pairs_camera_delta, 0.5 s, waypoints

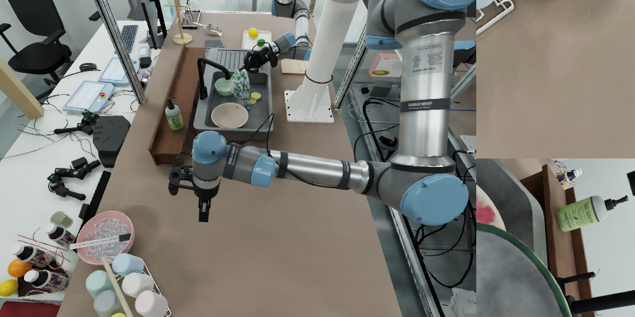R 19 -476 1307, -85 53 0, -40 -63 -67, 7. L -108 152 785, -14 59 80, 0 -80 59, 87. Camera 1003, 1 -58 -81

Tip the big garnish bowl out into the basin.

R: position x=+1 y=-37 z=-8 rotation rx=-15.7 ry=+9.7 rz=-9.6 grip=-7
